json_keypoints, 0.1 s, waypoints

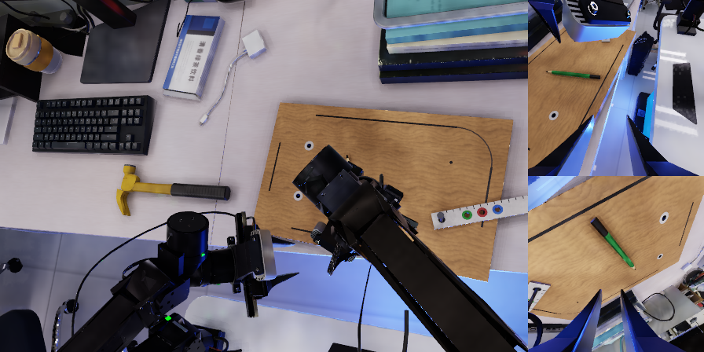R 303 12 92, 38 19 -91, 41 85 34, 26. L 174 137 72, 22 -71 -67, -96 -29 -1, 46. Camera 156 -177 830, 18 44 -88, 14 -90 -42
{"right": {"points": [257.8, -10.6, 200.9, 293.5, -7.6, 84.1, 312.4, 31.5, 100.0]}, "left": {"points": [146.9, 222.1, 151.9, 142.2, 127.0, 71.8, 205.4, 146.3, 72.4]}}

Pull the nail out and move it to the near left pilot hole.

{"right": {"points": [246.8, -49.6, 204.4, 285.2, -25.5, 90.7, 317.7, -2.4, 116.6]}, "left": {"points": [146.2, 221.6, 152.6, 141.7, 126.9, 72.0, 205.0, 146.4, 72.8]}}
